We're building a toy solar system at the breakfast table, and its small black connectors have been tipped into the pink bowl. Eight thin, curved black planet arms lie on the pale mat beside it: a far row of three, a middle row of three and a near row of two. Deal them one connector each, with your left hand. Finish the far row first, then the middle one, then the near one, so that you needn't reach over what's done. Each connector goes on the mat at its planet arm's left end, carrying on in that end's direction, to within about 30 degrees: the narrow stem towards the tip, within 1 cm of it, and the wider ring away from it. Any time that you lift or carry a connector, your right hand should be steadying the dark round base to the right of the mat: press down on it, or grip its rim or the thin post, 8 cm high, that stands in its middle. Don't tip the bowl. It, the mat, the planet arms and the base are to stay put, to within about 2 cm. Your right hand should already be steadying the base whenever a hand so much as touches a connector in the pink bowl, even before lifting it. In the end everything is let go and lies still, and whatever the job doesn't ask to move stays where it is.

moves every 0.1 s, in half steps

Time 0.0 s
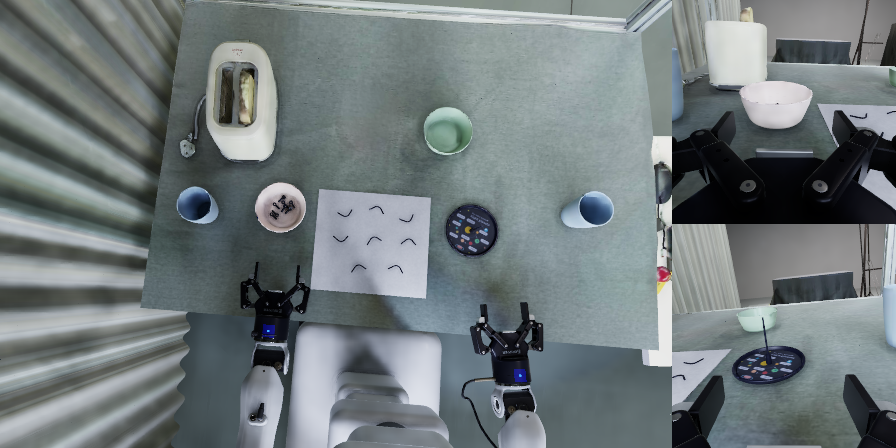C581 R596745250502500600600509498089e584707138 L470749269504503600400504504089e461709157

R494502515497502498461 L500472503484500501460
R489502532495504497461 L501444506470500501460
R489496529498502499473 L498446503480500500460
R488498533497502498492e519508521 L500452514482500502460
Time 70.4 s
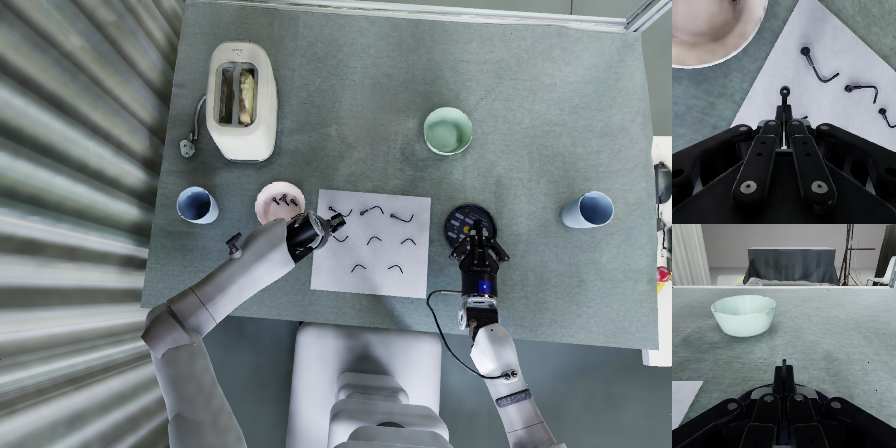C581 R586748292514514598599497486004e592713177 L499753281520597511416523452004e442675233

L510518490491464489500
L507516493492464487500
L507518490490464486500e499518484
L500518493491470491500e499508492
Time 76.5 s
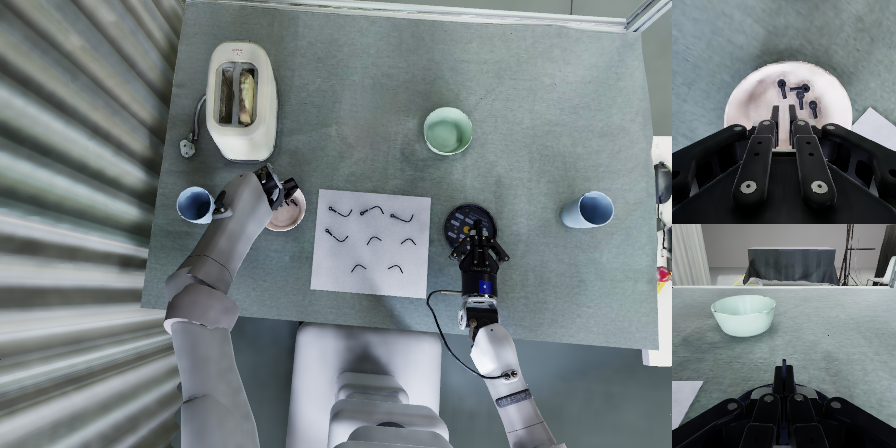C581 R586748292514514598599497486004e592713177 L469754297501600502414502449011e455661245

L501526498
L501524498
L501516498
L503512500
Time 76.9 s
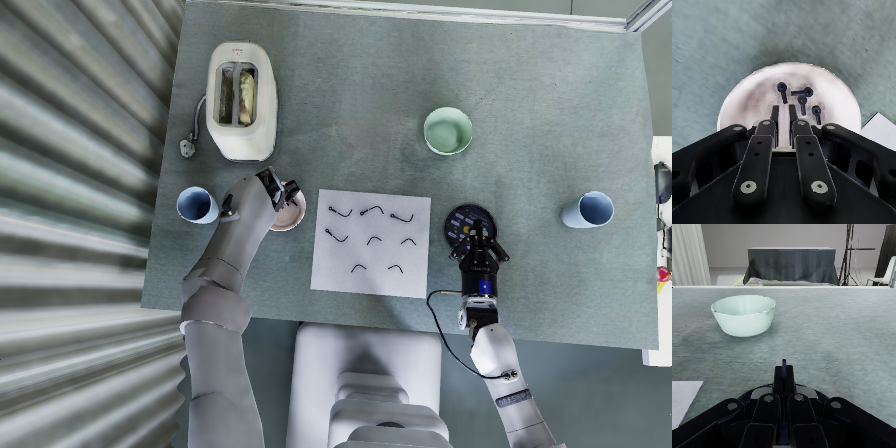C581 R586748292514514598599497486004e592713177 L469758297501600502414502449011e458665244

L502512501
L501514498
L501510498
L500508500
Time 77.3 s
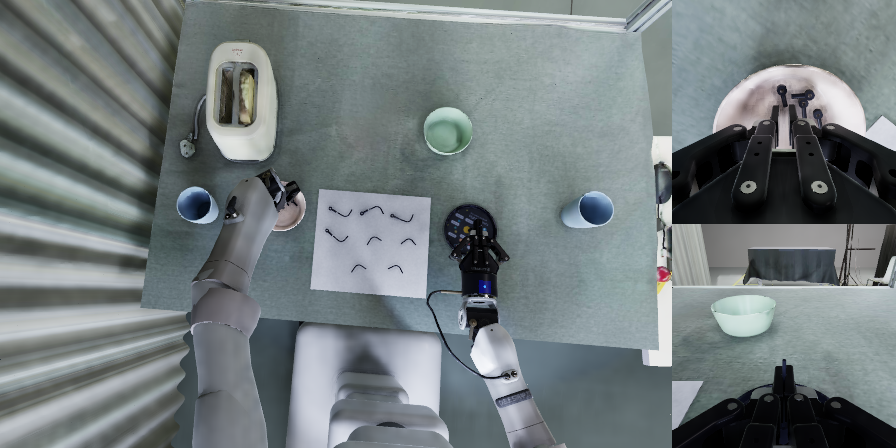C581 R586748292514514598599497486004e592713177 L469761297501600502414502449011e461667244

L500508500
L501508498
L500504500
L500502500499500502495
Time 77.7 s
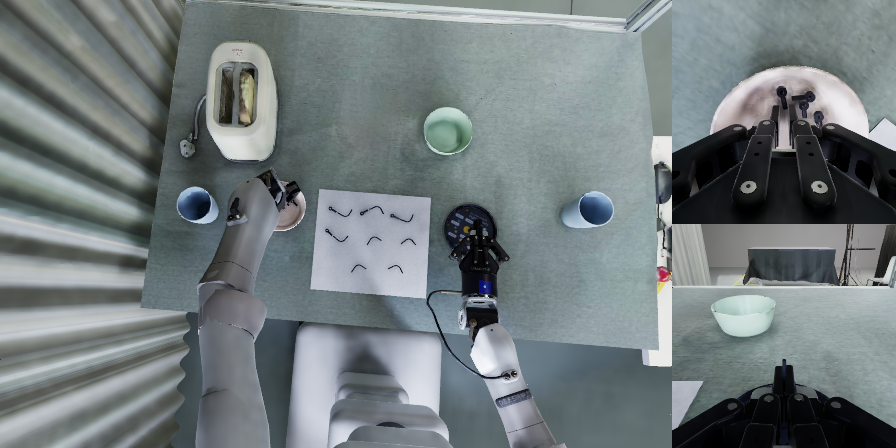C581 R586748292514514598599497486004e592713177 L469762297500600502414501449010e462669243

L500500500499500502495
L503500500500500500495
hold
hold
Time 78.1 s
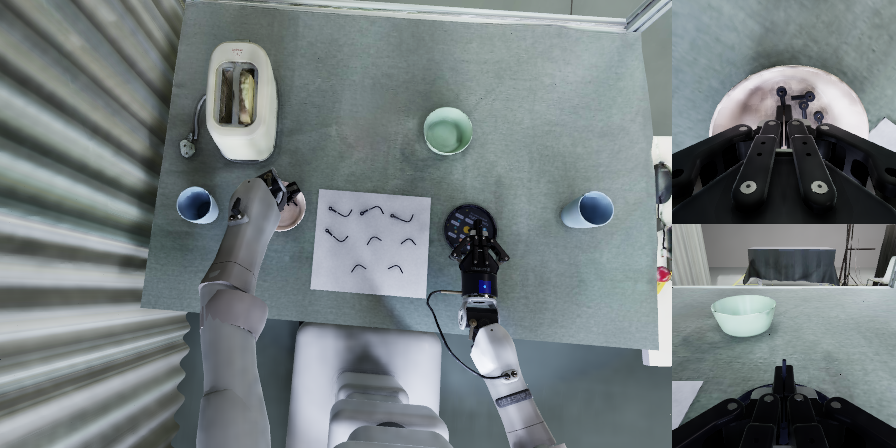C581 R586748292514514598599497486004e592713177 L470762297500600502414501449004e463669243

hold
L500500500500498500508
hold
hold
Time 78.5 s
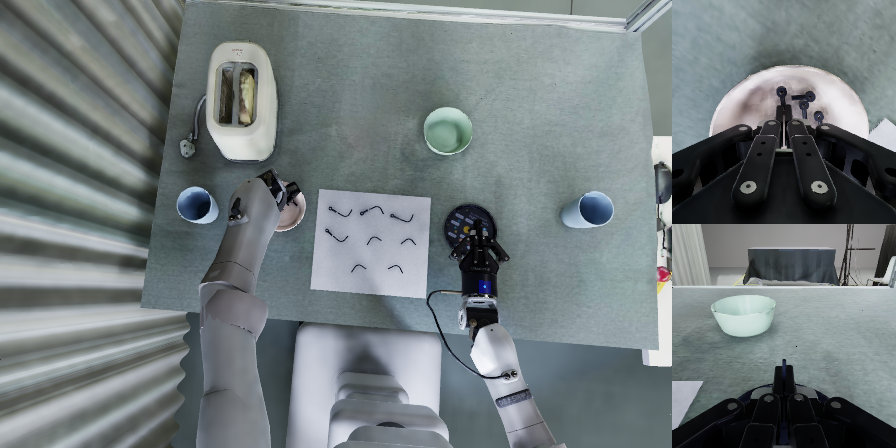C581 R586748292514514598599497486004e592713177 L470762297500600502414501448004e462669243

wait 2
L500490500
L498480499
L496460502
L496444502
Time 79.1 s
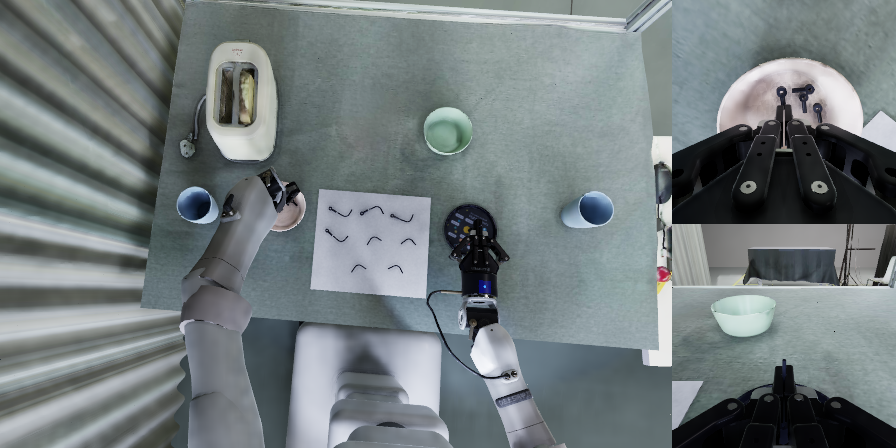C581 R586748292514514598599497486004e592713177 L470757296500600501415500448004e457663244

L516432499503484500500
L536430494504468498500
L557450489503470495500
L563474484502474497500
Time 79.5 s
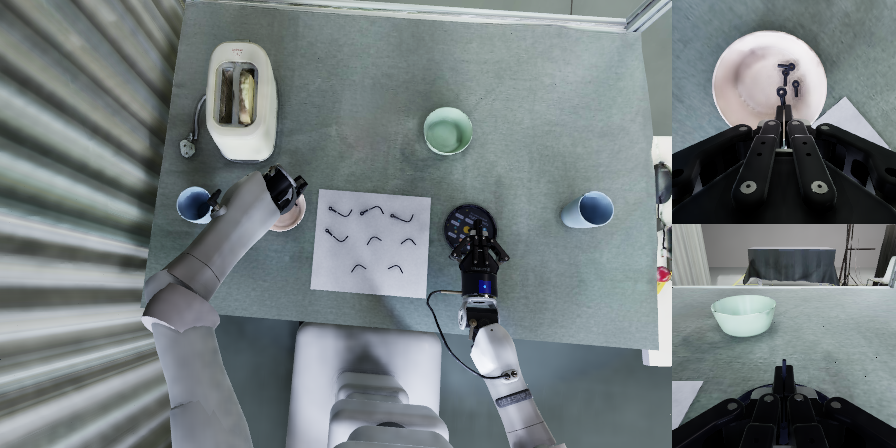C581 R586748292514514598599497486004e592713177 L478746295500600504427502432004e450656245

L570486479500476497500
L549494483500486497500
L549498486501488498500
L559500483501480498500
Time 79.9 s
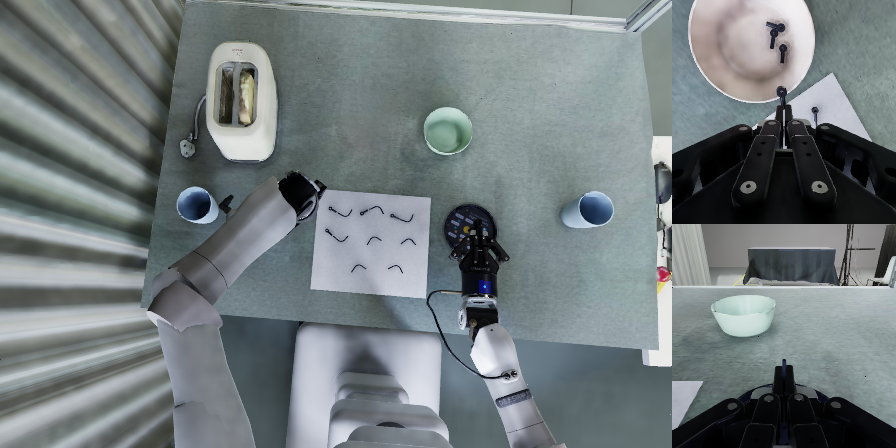C581 R586748292514514598599497486004e592713177 L489745292501600504438504421004e452657245

L571500480502478497500
L549500483500486497500
L550508482500486497500e524498507
L560510482501478498500e533498509
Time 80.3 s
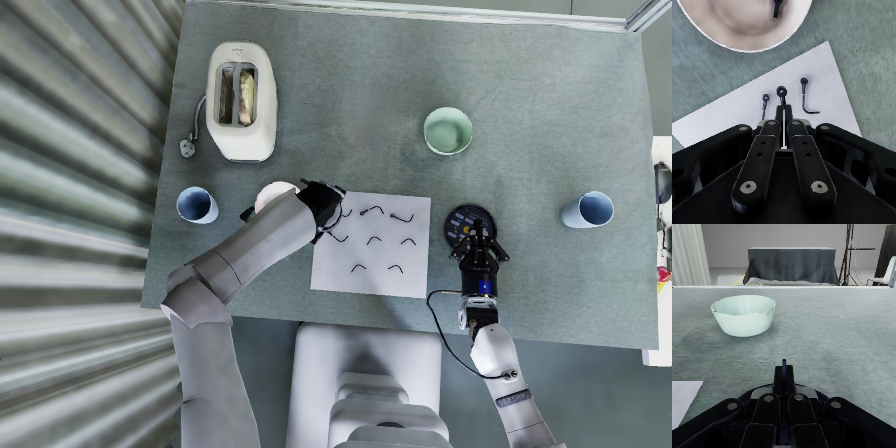C581 R586748292514514598599497486004e592713177 L501745289502600505451505413004e456658246

L568506480501480498500
L547504487501486498500
L549510483500482497500
L560514482501474496500
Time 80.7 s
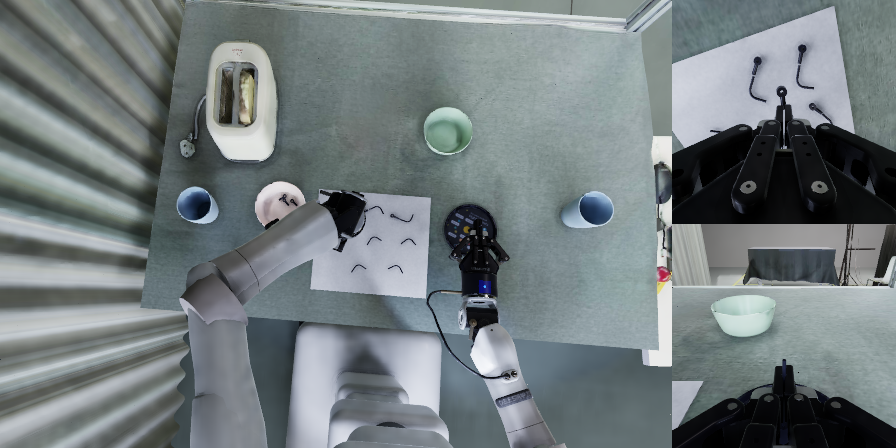C581 R586748292514514598599497486004e592713177 L513747287503600506465507407004e462660246

L560514479500478497500e535512503
L558514478500474497500e534516500
L562514483502466497500
L562518478502462494500
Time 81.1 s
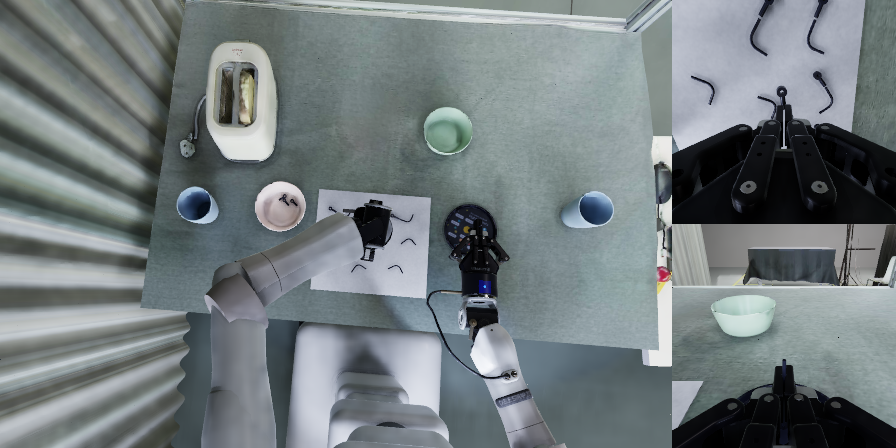C581 R586748292514514598599497486004e592713177 L525749284504600508488509401004e469665246

L557518479500462493500
L548516481500464493500
L542516483499462494500
L536516484499462494500
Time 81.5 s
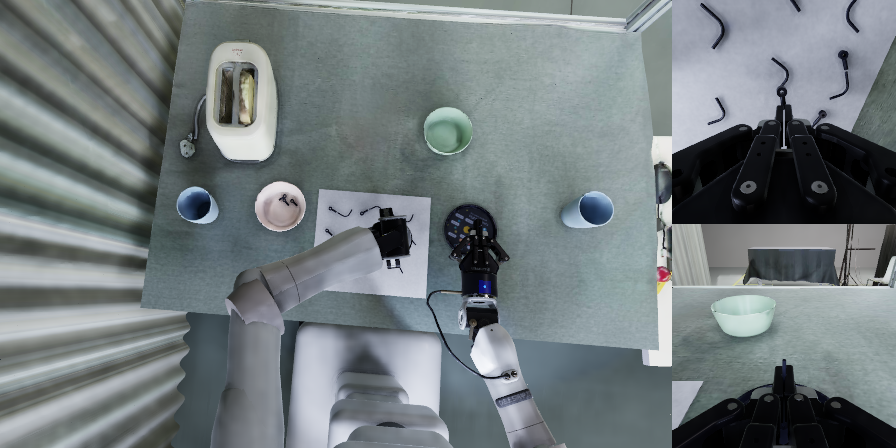C581 R586748292514514598599497486004e592713177 L534752282506599510517509402004e475670244

L534514487500462493500
L528514488500462493500
L524512490500462493500
L520512490500464493500
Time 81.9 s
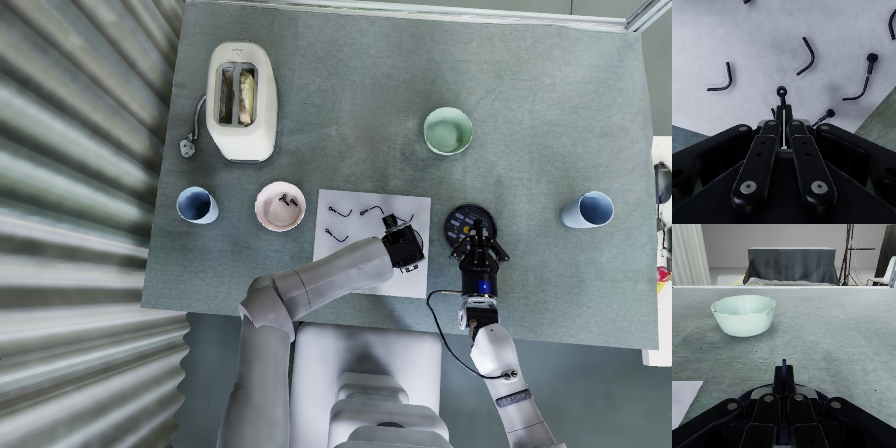C581 R586748292514514598599497486004e592713177 L539754281508599513545509411004e478675241

L519512491500464493500
L517516490500468493500
L514516490499478494500
L509512494500488497500
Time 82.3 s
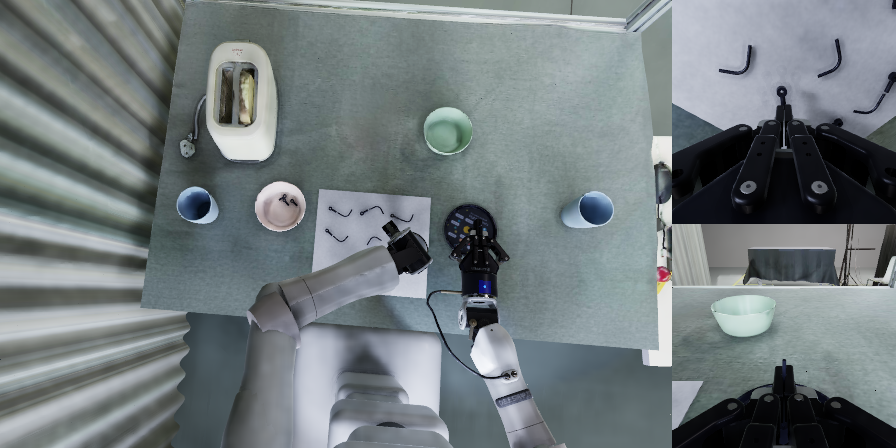C581 R586748292514514598599497486004e592713177 L541757280509598515562506422004e481679239

L504508501
L503510502
L502512501
L502508501
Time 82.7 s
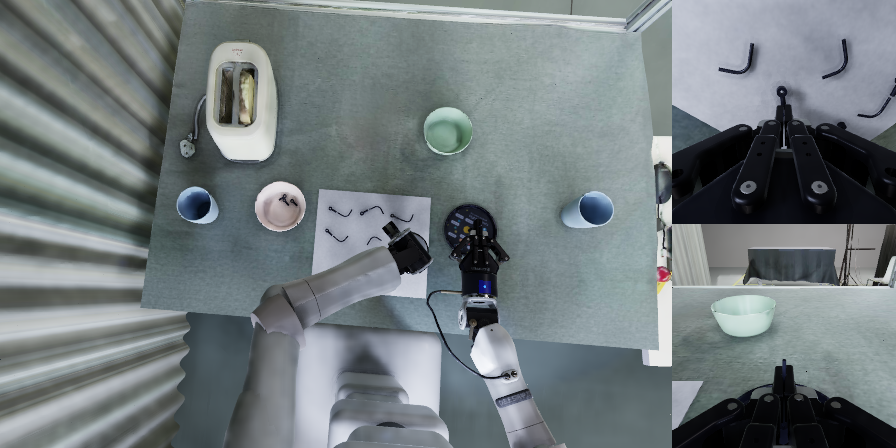C581 R586748292514514598599497486004e592713177 L541759281509598515563506423004e482680238

L502508501
L503510502
L502506501
hold
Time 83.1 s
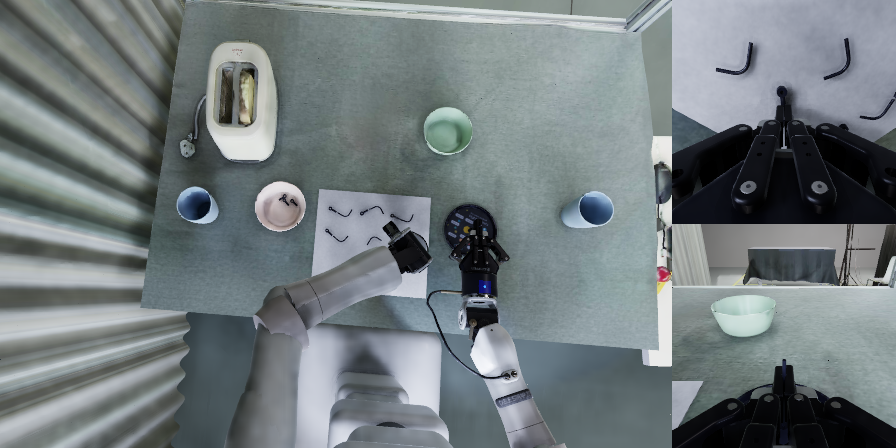C581 R586748292514514598599497486004e592713177 L541760281509598515563506423004e483680237

hold
hold
L500500500500500500514
L500500500500500500508
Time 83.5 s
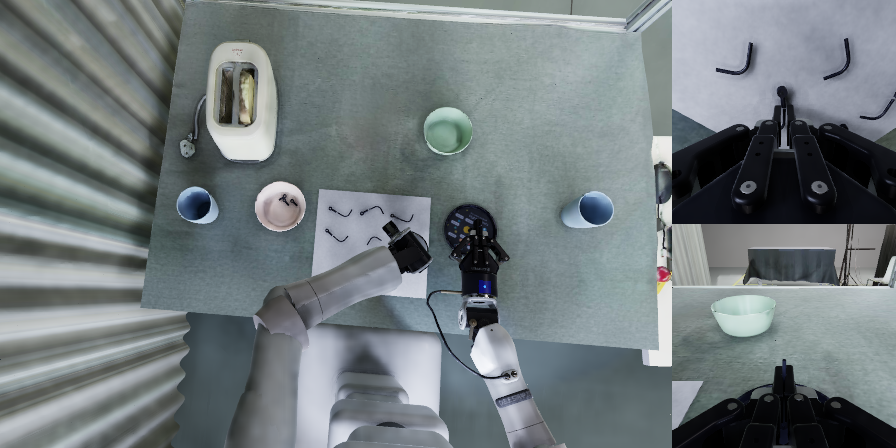C581 R586748292514514598599497486004e592713177 L541760281509598515563506423010e483680238

L500490497
L498478496
L471466509500516503500
L446460520501532508500
